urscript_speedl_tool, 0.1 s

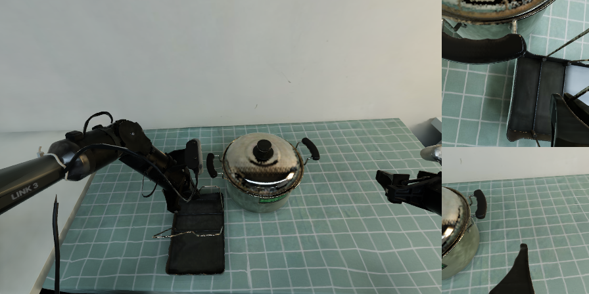R 343 348 215, 6 58 82, 100 -1 -7, 70. L -87 434 235, 44 90 -1, 13 -8 -99, 3. Camera 573, -4 75 66, 100 5 0

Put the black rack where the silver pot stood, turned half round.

speedl(in_tool([0.000, 0.000, 0.000, 0.00, 0.00, 0.00]), a=5) # right
rq_move(75) # right
speedl(in_tool([-0.165, -0.134, -0.108, 0.47, 0.09, -0.97]), a=5) # left
rq_move(255) # left
